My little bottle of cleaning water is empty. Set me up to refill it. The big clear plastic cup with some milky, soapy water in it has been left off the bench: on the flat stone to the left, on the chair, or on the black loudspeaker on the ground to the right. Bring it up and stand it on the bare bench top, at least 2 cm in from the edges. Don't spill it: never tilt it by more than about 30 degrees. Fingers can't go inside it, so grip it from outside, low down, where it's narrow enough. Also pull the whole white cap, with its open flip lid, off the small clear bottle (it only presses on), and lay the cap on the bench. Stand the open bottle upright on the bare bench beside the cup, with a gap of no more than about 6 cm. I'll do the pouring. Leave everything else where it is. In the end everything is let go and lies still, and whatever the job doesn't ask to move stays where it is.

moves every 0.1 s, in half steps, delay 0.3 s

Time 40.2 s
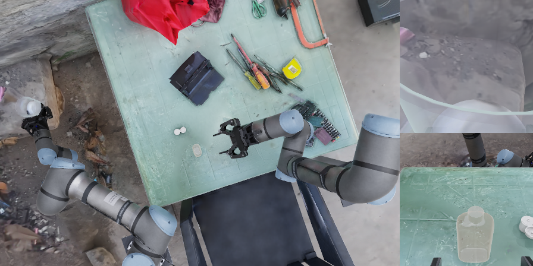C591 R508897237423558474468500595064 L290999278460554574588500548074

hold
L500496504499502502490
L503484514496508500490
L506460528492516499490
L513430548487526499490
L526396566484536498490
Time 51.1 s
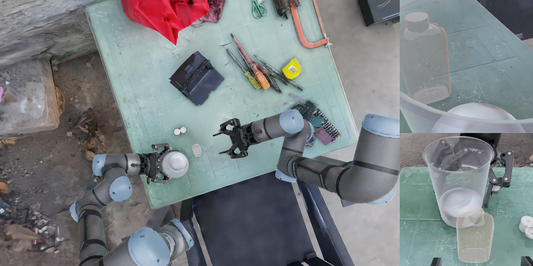C591 R508897237423558474468500595064 L474919219585553499498500400088

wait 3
L487498499
L476496501
L472494500
L463490501
L461488502
L456486502
L454484502
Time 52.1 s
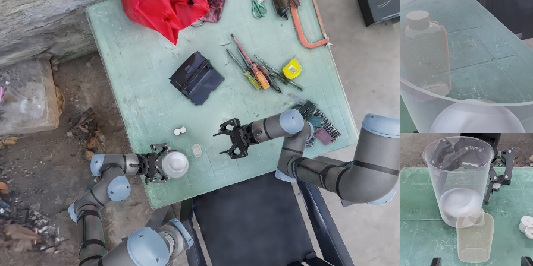C591 R508897237423558474468500595064 L472918219585553499498500400088

L452482501
L459484501
L461480502
L461476502
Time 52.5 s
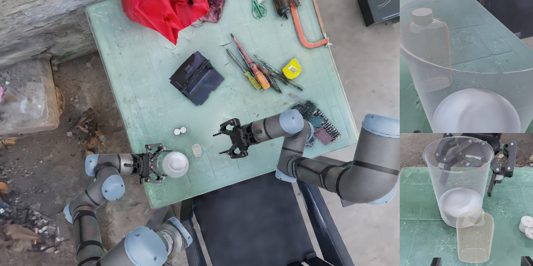C591 R508897237423558474468500595064 L467917219585553498498500400088

L461472502
L461470502
L461468502
L465472501
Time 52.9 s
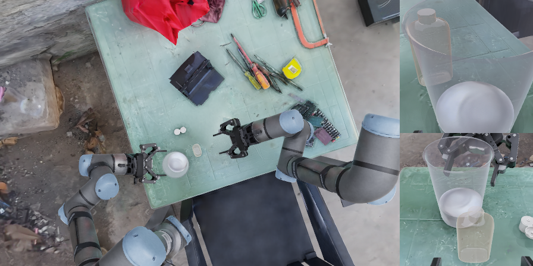C591 R508897237423558474468500595064 L463915219585553498498500400088

L467470502
L468468500
L474470501
L480478501
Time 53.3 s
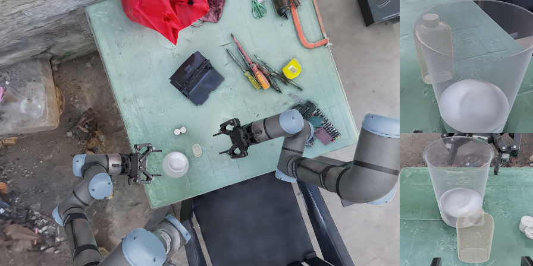C591 R508897237423558474468500595064 L458911219585553498498500400088

L487486501
L491492501
L496494500
L496496500
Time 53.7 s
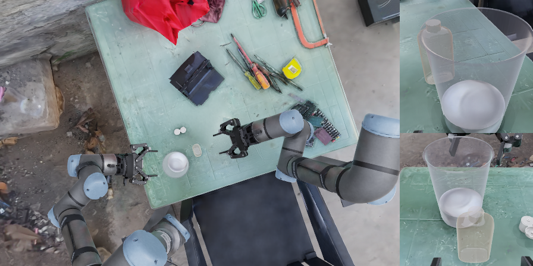C591 R508897237423558474468500595064 L455908219585553498498500400088

hold
hold
hold
hold
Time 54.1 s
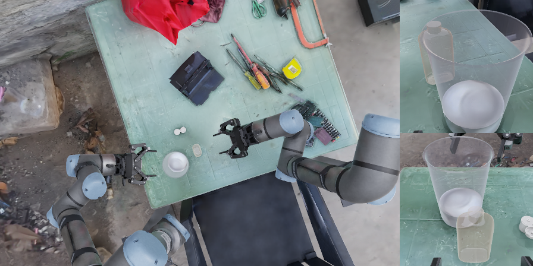C591 R508897237423558474468500595064 L454907219585553499498500400088

hold
hold
hold
hold
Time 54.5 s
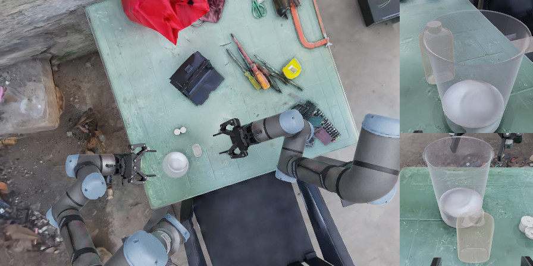C591 R508897237423558474468500595064 L454907219585553499498500400088

hold
hold
hold
hold
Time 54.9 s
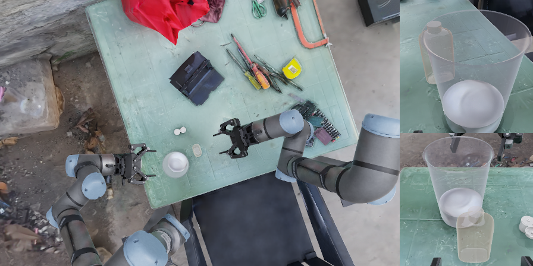C591 R508897237423558474468500595064 L454907219585553499498500400088

hold
hold
hold
hold
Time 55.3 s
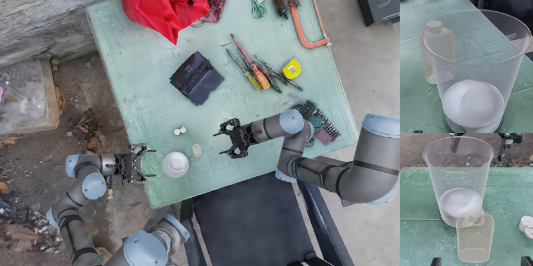C591 R508897237423558474468500595064 L454907219585553499498500400088

done
